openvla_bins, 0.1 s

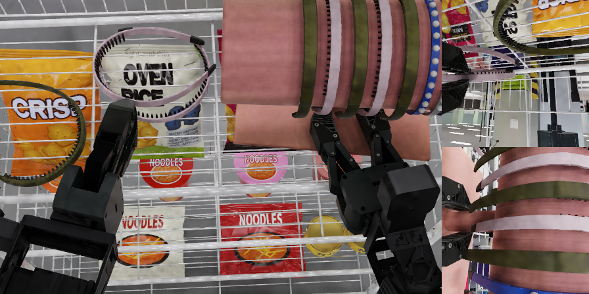R 145 -59 822, -20 -83 52, 98 -19 8, 26. L -109 -47 791, 22 -78 59, 5 -59 -80, 8. Camera 772, 0 -37 -93

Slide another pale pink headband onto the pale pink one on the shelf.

128 128 128 128 128 128 0 128 130 132 116 125 128 57
